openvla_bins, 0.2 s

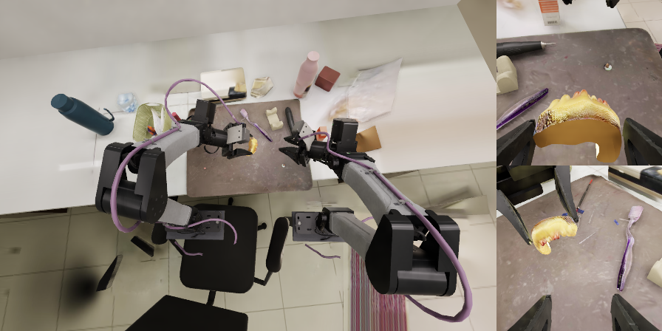R 125 -70 645, -81 -22 55, 46 -82 35, 39. L 1 -75 681, 87 14 47, -2 97 -26, 60. Camera 748, -4 -25 -97

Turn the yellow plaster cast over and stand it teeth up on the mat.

122 130 133 131 123 121 108 130 126 127 127 137 125 156
